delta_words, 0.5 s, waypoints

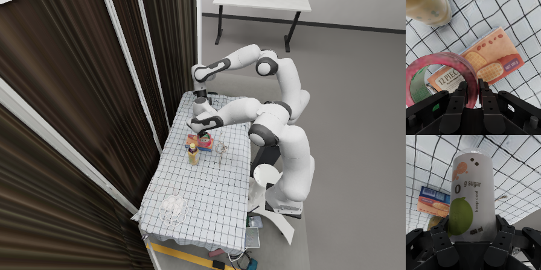R 11 1001 971, 18 77 -61, 95 2 31, 62. L -23 1042 773, -2 100 -1, -68 -1 74, 14. Camera 1164, 0 80 59, 100 0 0

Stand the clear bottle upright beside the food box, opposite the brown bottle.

R left 8 down 3 near 46 tipnear 19 cw 17 tipright 4 close 40 L left 32 down 38 away 37 tipaway 1 ccw 1 tipright 1 close 14
